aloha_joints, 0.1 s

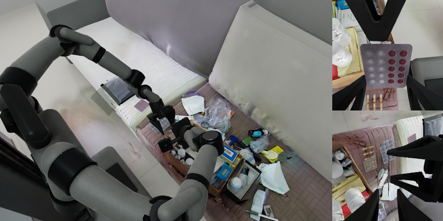R joints -75 66 -77 -100 -31 -53 -20, 375 -129 247, 5 60 -80, 11 79 60, 22. L joints -87 30 -101 -94 63 -1 -34, 373 -79 199, -10 -73 -67, -99 10 4, 51. Camera 69 -431 1042, 36 43 -83, 77 -64 0
[-1.526, 0.529, -1.760, -1.638, 1.108, -0.014, -0.588, 0.57, -1.315, 1.150, -1.345, -1.749, -0.547, -0.932, -0.352, 0.25]

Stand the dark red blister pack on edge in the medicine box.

[-1.526, 0.529, -1.760, -1.638, 1.108, -0.014, -0.588, 0.52, -1.297, 1.133, -1.348, -1.752, -0.560, -0.917, -0.346, 0.27]
